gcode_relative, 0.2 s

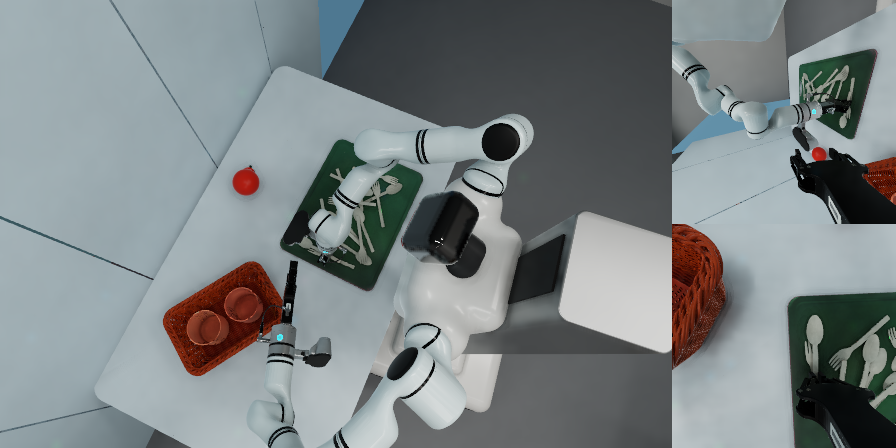R 271 -12 25, 1 0 -100, -12 -99 0, 9. L 312 110 259, 32 -90 -29, 7 33 -94, 62. Camera 138 242 1312, 11 -26 -96, -92 -39 0

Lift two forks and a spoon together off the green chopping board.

T1 G91 G1 X-8.0 Y1.0 Z2.1 A-0.4 B-1.3 C3.3 S0.0
